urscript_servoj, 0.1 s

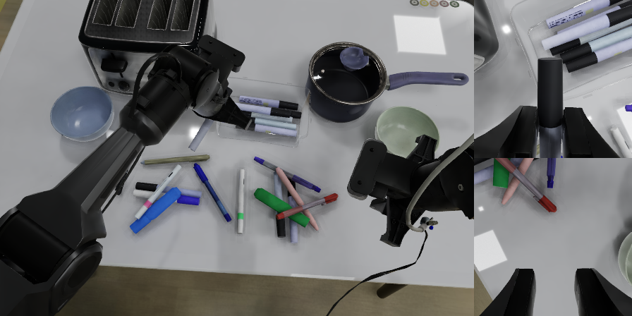R joints 11 79 -70 0 67 -54, 294 -236 183, 24 5 -97, 90 -38 20, 26. L joints -30 132 -125 7 68 -6, 470 35 137, 38 -11 -92, -51 -85 -11, 15. Camera 111 -14 692, 42 1 -91, 3 -100 0
servoj([0.1855, 1.3789, -1.2268, -0.0062, 1.1613, -0.9414]) # right
rq_move(179) # right
servoj([-0.5314, 2.2991, -2.1835, 0.1301, 1.1852, -0.0983]) # left
rq_move(212) # left

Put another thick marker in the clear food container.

rq_move(177) # right
servoj([-0.5458, 2.3350, -2.2357, 0.1001, 1.1127, 0.1146]) # left
rq_move(255) # left
